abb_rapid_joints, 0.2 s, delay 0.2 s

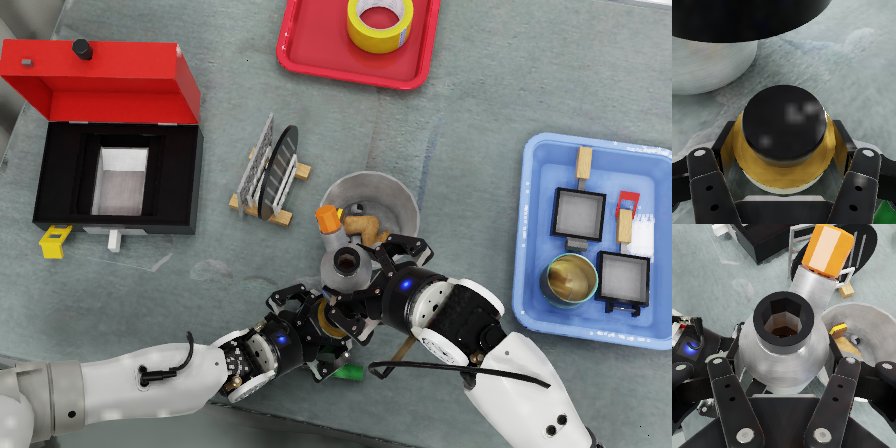R joints -26 -21 42 -110 47 -13 62, 366 -11 199, 31 65 -69, 90 -43 -1, 65. L joints -26 20 -79 -81 -51 20 -9, 346 -10 14, 58 -58 -57, -70 -71 0, 69. Camera 156 -42 1052, 30 6 -95, 21 -98 0
T_ROB_R: MoveAbsJ [-26.4,-21.4,41.7,-109.7,46.5,-12.7,62.5], vmax, fine, tool0;
T_ROB_R: g_MoveTo 64.6;
T_ROB_L: MoveAbsJ [-25.6,20.3,-79.5,-81.2,-50.6,19.5,-9.1], vmax, fine, tool0;
T_ROB_L: g_MoveTo 68.8;

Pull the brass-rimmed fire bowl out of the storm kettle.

T_ROB_R: MoveAbsJ [-40.4,-17.0,40.4,-84.6,42.7,-24.6,57.4], vmax, fine, tool0;
T_ROB_R: g_MoveTo 23.8;
T_ROB_L: MoveAbsJ [-25.7,20.4,-79.6,-81.6,-50.6,19.5,-9.3], vmax, fine, tool0;
T_ROB_L: g_MoveTo 85.8;
